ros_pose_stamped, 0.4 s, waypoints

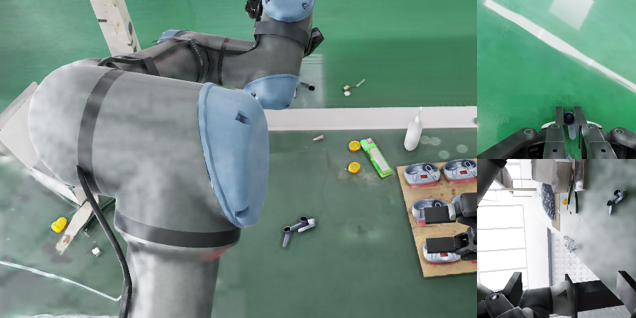R 347 -169 151, 2 98 -20, -1 -20 -98, 87. L 782 10 6, 40 0 -92, 45 -87 20, 13. Camera -1 2 879, 54 10 -84, 5 -100 -9
right_pose: {position: {x: 0.3465, y: -0.1687, z: 0.1508}, orientation: {x: -0.776, y: 0.008, z: -0.004, w: 0.631}}
right_gripper: {position: 0.0875}
left_pose: {position: {x: 0.7816, y: 0.0101, z: 0.0063}, orientation: {x: 0.946, y: 0.250, z: 0.199, w: 0.052}}
left_gripper: {position: 0.0126}

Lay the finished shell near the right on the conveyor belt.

right_pose: {position: {x: 0.3466, y: -0.1687, z: 0.1510}, orientation: {x: -0.776, y: 0.008, z: -0.004, w: 0.631}}
right_gripper: {position: 0.0876}
left_pose: {position: {x: 0.7814, y: 0.0103, z: 0.0065}, orientation: {x: 0.946, y: 0.249, z: 0.199, w: 0.052}}
left_gripper: {position: 0.0276}
